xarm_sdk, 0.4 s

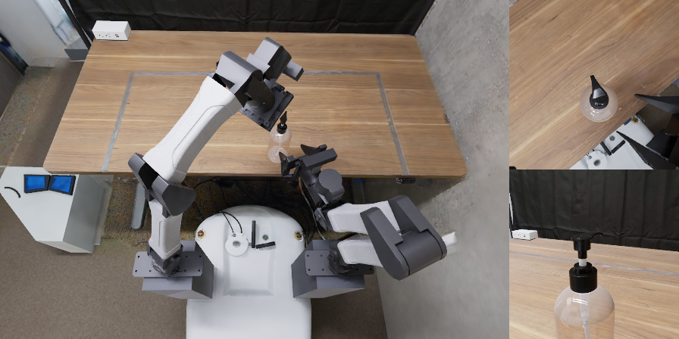R 315 -118 118, 93 37 1, 37 -93 -3, 74. L 304 -21 275, 40 -31 -86, -64 -77 -2, 42. Camera -135 14 868, 46 -2 -89, -1 -100 2
right.set_servo_cartesian([315.3, -117.7, 118.2, -74.9, -88.3, -83.1])
right.set_gripper_position(845)
left.set_servo_cartesian([303.9, -20.6, 275.0, -178.9, -30.7, -40.0])
left.set_gripper_position(483)

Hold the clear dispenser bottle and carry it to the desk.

right.set_servo_cartesian([307.0, -119.1, 103.5, -164.5, -88.6, 7.3])
left.set_servo_cartesian([295.6, -20.4, 256.8, -179.7, -25.9, -41.1])
left.set_gripper_position(487)
